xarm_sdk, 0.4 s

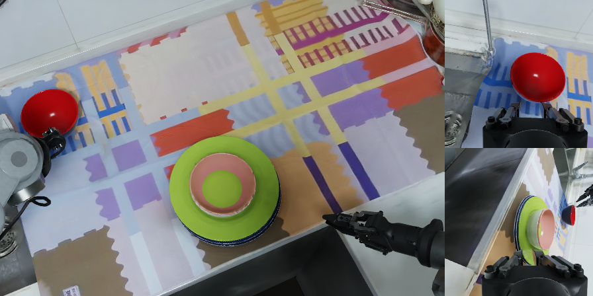R 308 -276 109, 65 54 -53, 41 34 85, 20. L 677 167 98, 58 -6 -81, 12 -98 16, 35. Camera 132 12 1004, 39 -16 -90, -39 -92 0
right.set_servo_cartesian([308.2, -275.7, 108.6, 122.3, 0.0, 129.7])
right.set_gripper_position(186)
left.set_servo_cartesian([676.8, 166.5, 97.7, 169.2, -34.1, 13.0])
left.set_gripper_position(328)

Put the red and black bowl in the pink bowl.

right.set_servo_cartesian([308.5, -276.0, 108.6, 122.3, 0.0, 129.6])
right.set_gripper_position(191)
left.set_servo_cartesian([703.2, 194.0, 99.8, 168.9, -34.4, 15.0])
left.set_gripper_position(333)
